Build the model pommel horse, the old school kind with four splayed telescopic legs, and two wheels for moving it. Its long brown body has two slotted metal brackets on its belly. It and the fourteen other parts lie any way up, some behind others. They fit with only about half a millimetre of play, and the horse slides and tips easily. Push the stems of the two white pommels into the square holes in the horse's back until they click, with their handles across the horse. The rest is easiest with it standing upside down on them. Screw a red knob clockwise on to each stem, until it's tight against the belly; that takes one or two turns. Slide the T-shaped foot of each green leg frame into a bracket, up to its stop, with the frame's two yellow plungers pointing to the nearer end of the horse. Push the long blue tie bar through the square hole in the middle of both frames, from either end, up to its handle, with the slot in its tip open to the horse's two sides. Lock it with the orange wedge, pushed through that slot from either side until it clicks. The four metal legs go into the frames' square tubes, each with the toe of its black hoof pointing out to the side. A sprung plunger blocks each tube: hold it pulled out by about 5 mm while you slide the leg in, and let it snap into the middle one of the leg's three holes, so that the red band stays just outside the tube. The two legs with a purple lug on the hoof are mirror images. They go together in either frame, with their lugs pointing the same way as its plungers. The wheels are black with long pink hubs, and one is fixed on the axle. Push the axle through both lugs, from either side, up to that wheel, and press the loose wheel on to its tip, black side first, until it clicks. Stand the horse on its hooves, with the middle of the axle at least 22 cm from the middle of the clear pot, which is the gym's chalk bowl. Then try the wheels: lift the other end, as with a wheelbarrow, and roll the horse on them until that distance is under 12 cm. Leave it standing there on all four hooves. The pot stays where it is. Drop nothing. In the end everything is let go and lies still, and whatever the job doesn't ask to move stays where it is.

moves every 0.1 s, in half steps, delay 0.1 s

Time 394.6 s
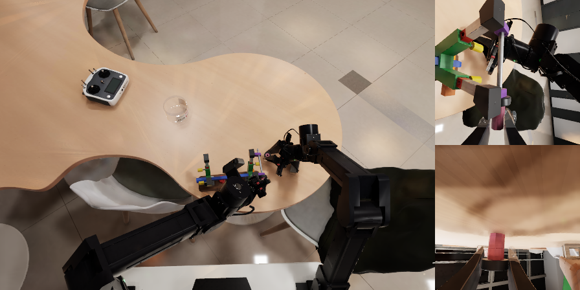C562 R543715354433570526464500407025 L534679315567550554556417507014

R500498500500500500490
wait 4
R502462489
R506426477
R500448493497492493490
R494496513493486486490
R493544507492488487490
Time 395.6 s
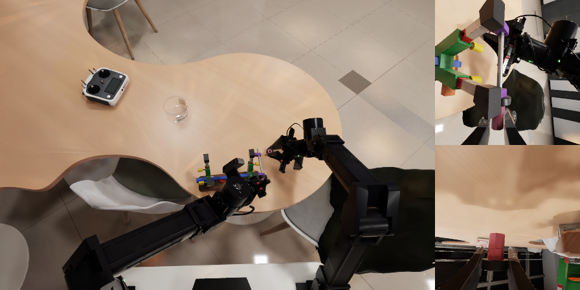C562 R543706355435573523467501406025 L534679315567550554556417507014

R497556493495494494490
R502534497
R502514501
R502502504
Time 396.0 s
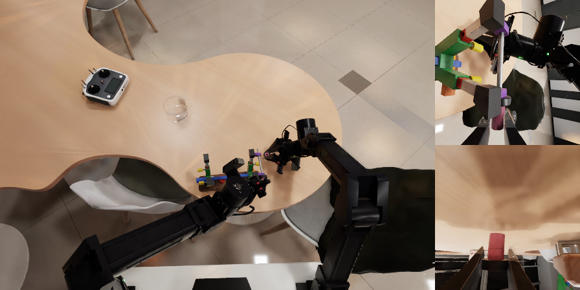C562 R543713354437575519470499405025 L534679315567550554556417507014

hold
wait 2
R502506501
R500510500
R501512498499500497490
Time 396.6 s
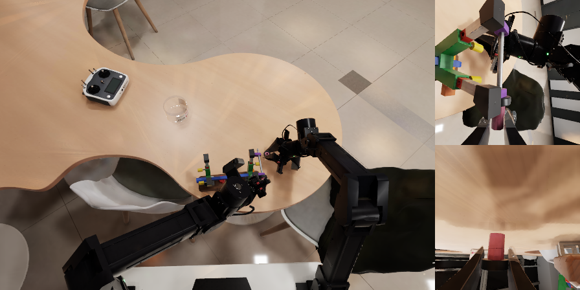C562 R543713354437575520470499405025 L534679315567550554556417507014

R501512498
R500510500
R498510499
R498506499
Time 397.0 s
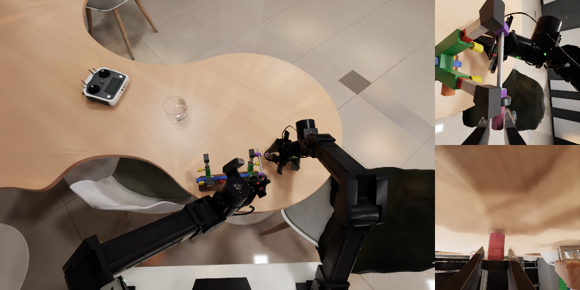C562 R543715354437575520470500405025 L534679315567550554556417507014

R498504499
hold
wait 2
R498502499501498498519
R498502499501500498519
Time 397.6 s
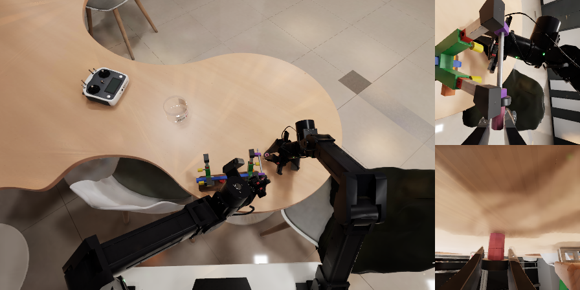C562 R543715354438576520470500405029 L534679315567550554556417507014

R500500500500500500514
hold
hold
hold
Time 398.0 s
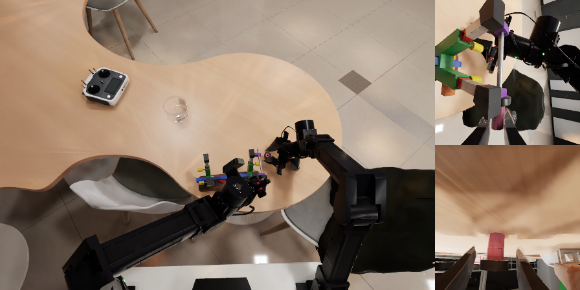C562 R543715354438576520470500405043 L534679315567550554556417507014

hold
R522474493
R542448488
R546444485503504509500
R536454486508504520500
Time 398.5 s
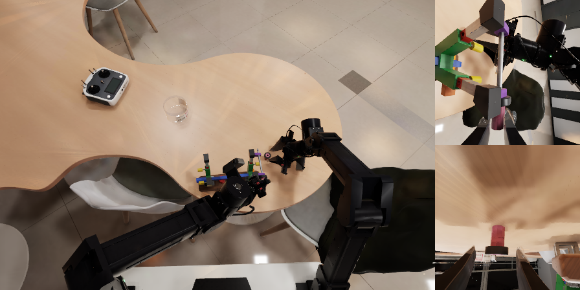C562 R550709353437575521468500405043 L534679315567550554556417507014

R515478488504502515500
R502488497504500508500
R493490500
R494492501
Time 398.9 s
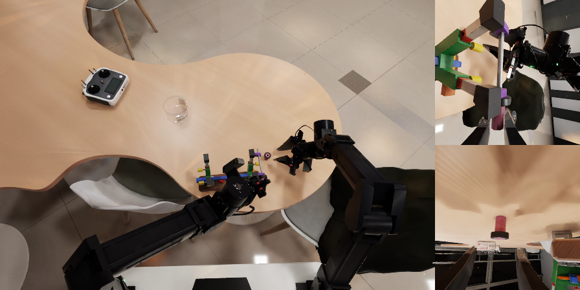C562 R552707351433571523466499406043 L534679315567550554556417507014

R494492501
R496492499
R497494501
hold
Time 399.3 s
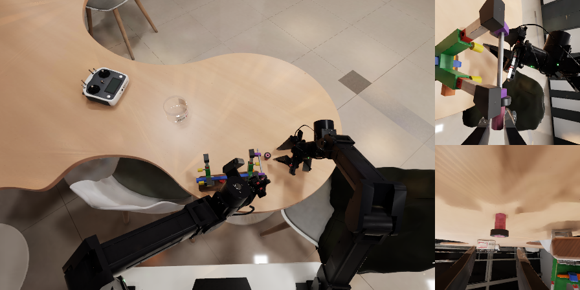C562 R552706351433570524467500406043 L534679315567550554556417507014

hold
hold
R486514503500496500500
R476526508500492500500
R470534509498492499500
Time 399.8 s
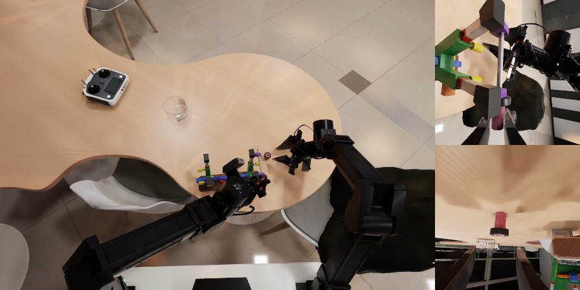C562 R549708352432570522469500405043 L534679315567550554556417507014

R474532509498494499500
R479526510500496500500
R483526510498496499500
R487520508
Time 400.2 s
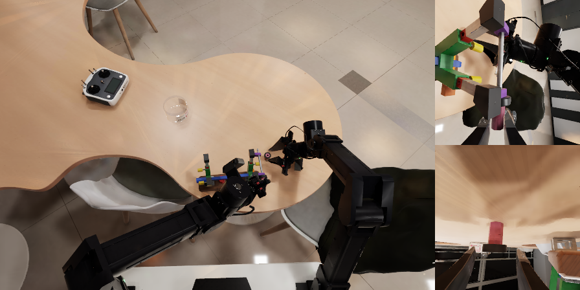C562 R545713353431570519473500404043 L534679315567550554556417507014

R489518505498498499500
R495512504
R501508503
R502506504
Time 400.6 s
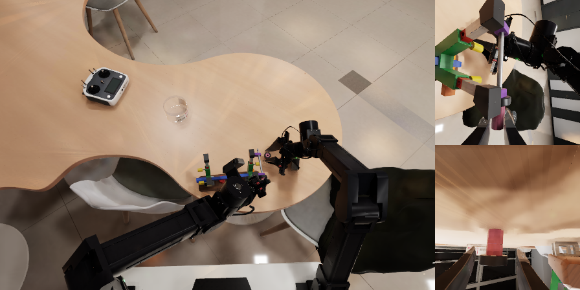C562 R543714353431570518474500403043 L534679315567550554556417507014

R502506504
R503506502
R502506501
R502504501
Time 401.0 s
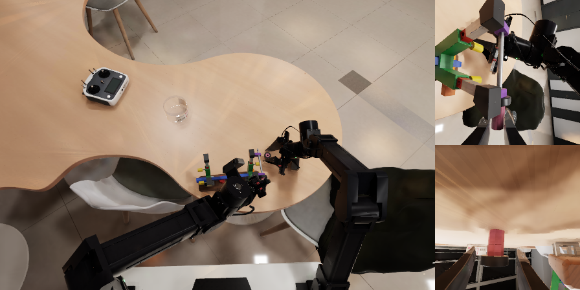C562 R543714354431570518474500403043 L534679315567550554556417507014

R502504501
hold
hold
R502500501500500500472
R502500501500500500472
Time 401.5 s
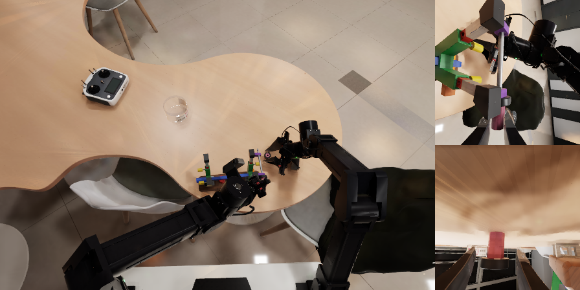C562 R543715354431570518474499403032 L534679315567550554556417507014

R501500498500500500483
R501500498500500500490
R501500498500500500490
R501500498500500500490
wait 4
L500500500502498501518
L500500500502498501518
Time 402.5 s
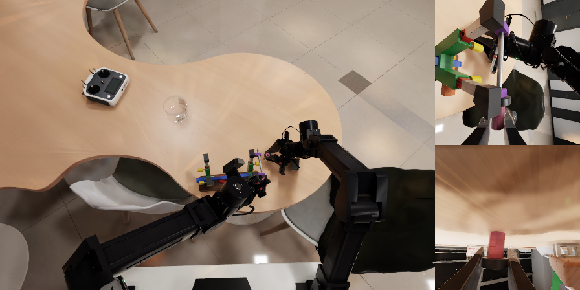C562 R543715354431570518474499403025 L534679315567550554556417507017

L500500500500500500514
hold
hold
hold
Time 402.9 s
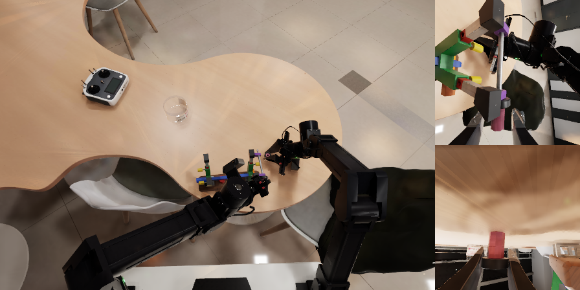C562 R543715354431570518474499403025 L534679315567550554556418507030

hold
L480482484
L458464466
L461426483497494493500
L477404509493486486500
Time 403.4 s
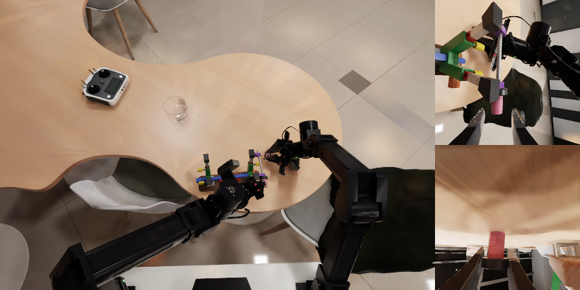C562 R543715354431570518474499403025 L529672312568549554554416507030

R503464488 L492408550481472463500
R507426476 L498420581472462442500
R492388504504504508490 L501442598465460430500
R477378537508508513490 L506450598464464425500
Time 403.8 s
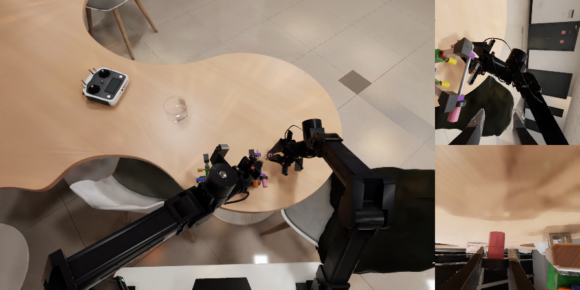C562 R545704352432571519473500404025 L527657325568537563524407528030

R458376558508512520490 L500448599467468420500
R448374562506512526490 L495444600470472416500
R445372559507512529490 L483442600471476415500
R445376552504510529490 L477442598472480413500
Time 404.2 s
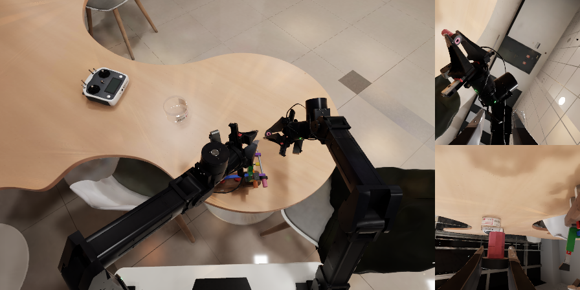C562 R538681364427562530464503407025 L525649344567516572471416546030

R443374541501508530490 L468450597475486413500
R443370534503506531490 L462456595476490411500
R450384519501504530490 L471492575480496426500
R456398511499502526490 L483524554486500442500
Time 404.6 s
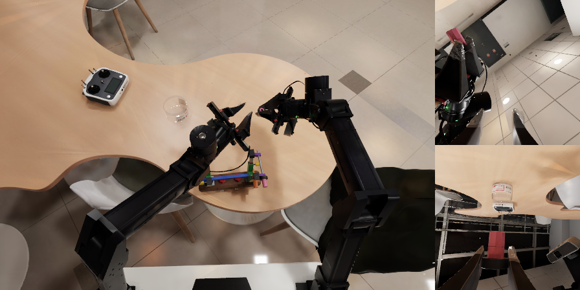C562 R529659371421549536458500409025 L518644363562494578431448551030

R465422505501500520490 L502542526492504466500
R471440500500498517490 L508544510495506482500
R481466499499496512490 L506520502501504491500
R486478500502496508490 L503504499
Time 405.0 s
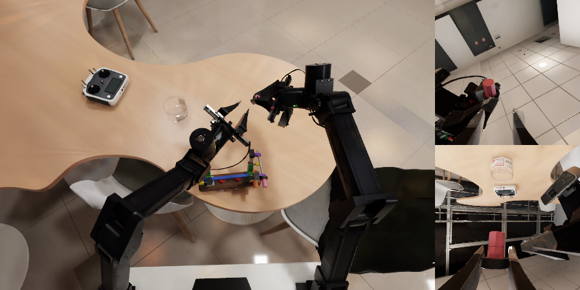C562 R525648372418542538456496410025 L519652366562488577426461554030

R491492499501496506490
R491494499502494504490
R491492499504494505490
R491492499502494504490
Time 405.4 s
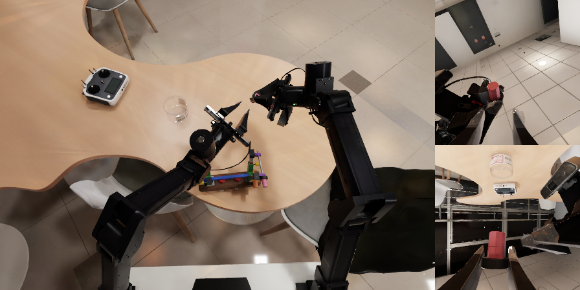C562 R525648372418542537456495410025 L519651366562487577425461553030

R494492498
R496494499
R497498498
hold
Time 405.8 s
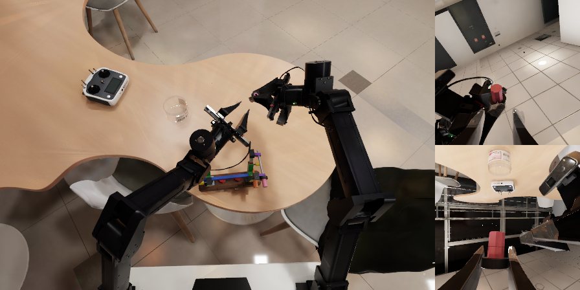C562 R524647372416541536458495409025 L519652366562487577425461554030

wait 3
L513498513497502498500
L527496528495504497500
L530496530494504498500
L526498525494504498500
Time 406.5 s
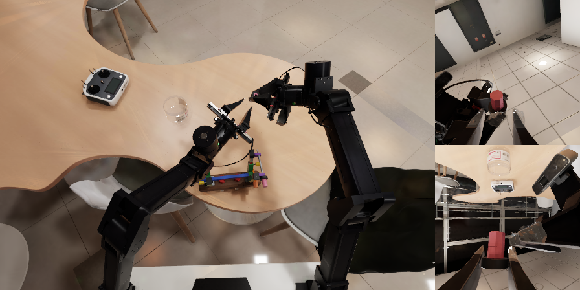C562 R524647372416541536458495409025 L522651370563487576425463556030

L521498519494504498500
L517500514
L510500507
L503498502
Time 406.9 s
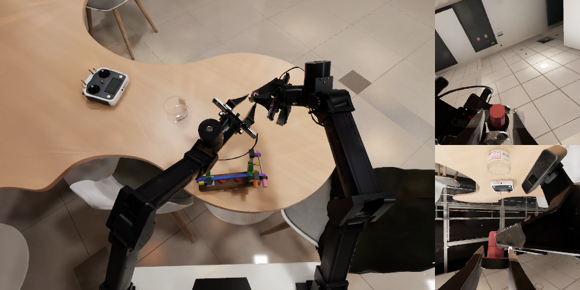C562 R524647372416541536458495409025 L525651373564488576426465558030

hold
L502496501
L502496501
L503496499
hold
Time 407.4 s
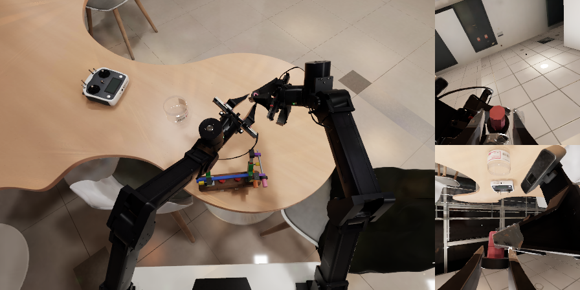C562 R524647372416541536458495409025 L525651373564488576426465558030

hold
hold
hold
L500498500500500500477
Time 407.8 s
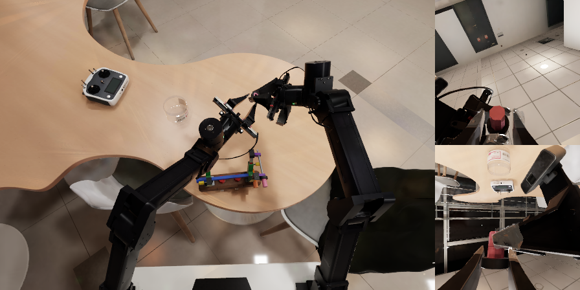C562 R524647372416541536458495409025 L525651373564488576426465558030

L500500500500500500477
L500500500500500500487
L500500500500500500492
L498500499500500500493
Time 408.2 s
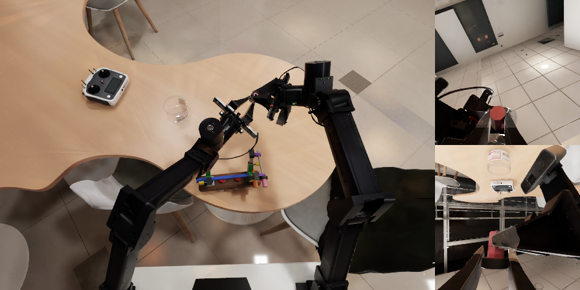C562 R524647372416541536459495409025 L525651373565489576426465558015

L498500499500500500493
hold
hold
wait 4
R502498501502502501515
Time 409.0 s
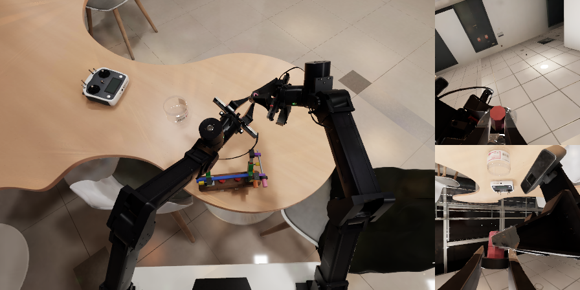C562 R524647372416541536459495409025 L525651373565489575426466558015

R502498501502502501515
R502496501502500501512 L500496500
R502494501 L500496500
R500496500
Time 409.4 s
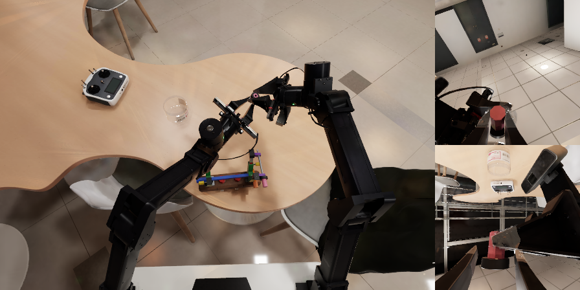C562 R524646372416540536459495409039 L525652373565489576426466558015

L500496500
L500496500
R524490490 L500496500
R548478479 L500496500
R549456446501498491500
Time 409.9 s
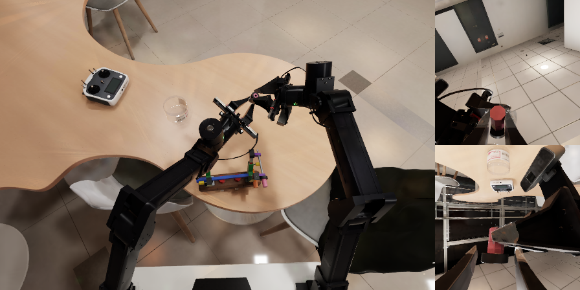C562 R526646371416540536459494409039 L525652373565489576426466558015

R532440418506496485500
R504436387506492477500
R496442378506492473500
R483464372505490467500
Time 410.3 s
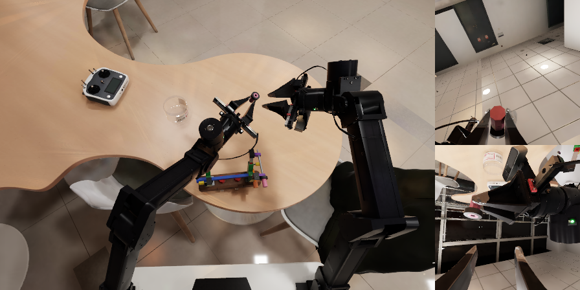C562 R531632352420548535461502408039 L525651373565489575426466558015

R475476369506490463500
R474508371511484452500
R480534377515482442500
R490576416517474429500
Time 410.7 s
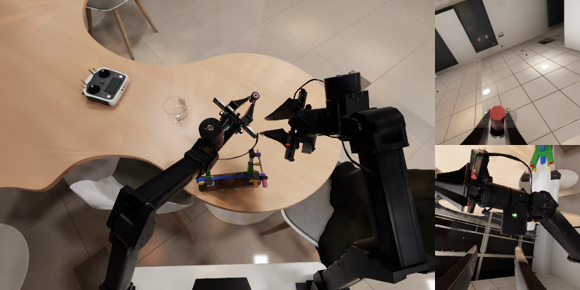C562 R525629329429563531472515405039 L525651373565489575426466558015

R496602449519466423500
R505616472518460420500
R511608476520454421500
R517590478520450424500
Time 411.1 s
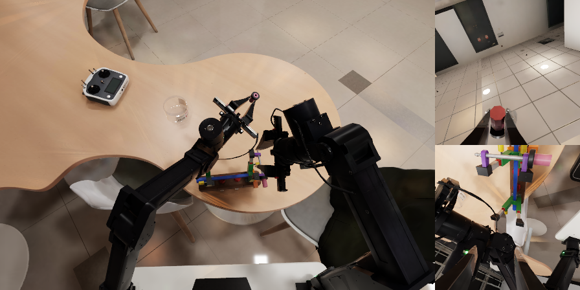C562 R523649316460588525510532406039 L525651373565489575426466558015

R520582477520448424500
R525570478519446426500 L513510502508508517490
R528562480516444426500 L527522504515518535490
R531548483516444426500 L537542503527528552490
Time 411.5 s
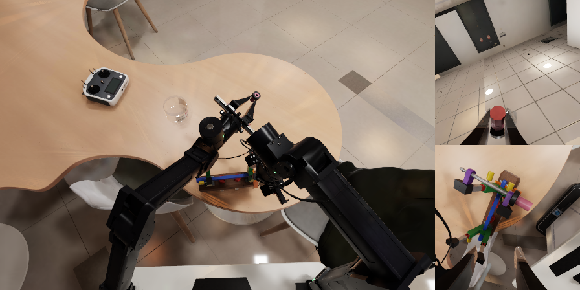C562 R525662311492596527555527421039 L527649373569490571432457560015

R530542484516442426500 L540566501529534564490
R530532489516442426500 L538570494534540564490
R528524490513440427500 L533564486535544558490
R525516495515440425500 L525566478540550551490
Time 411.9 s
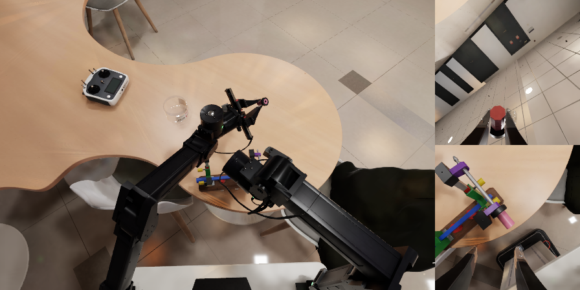C562 R528670306520591537586502449039 L534657373585505552468426559015

R523512499515440425500 L519572472542554545490
R517506504515440425500 L509578462545560538490
R512502508516442426500 L503580456547564530490
R505502513515448432500 L493578449549568517490
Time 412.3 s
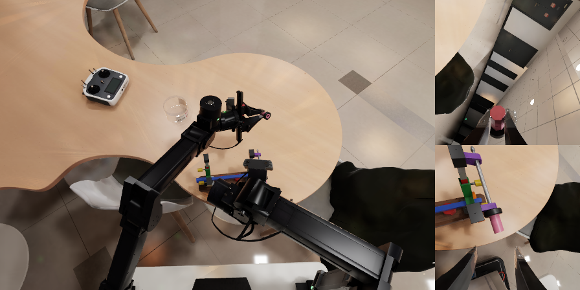C562 R530673305538575554592466482039 L536668367596516521506409541015

R502504518513454439500 L484576445549570507490
R501504520512462447500 L477562448543560498490
R499504519510468456500 L477548453534552492490
R499502516510476463500 L485528454523532491490
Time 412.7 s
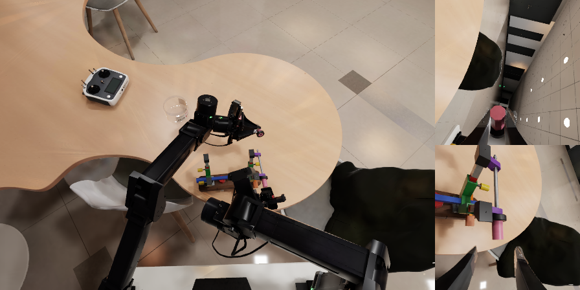C562 R530676306544560567580440502039 L533677358598514488516402511015

R498500513508480467500 L495520451511518495490
R499496509507486478500 L501508467505508496490
R500494507506492487500 L504494483507506497490
R500492507506496492500 L501496496
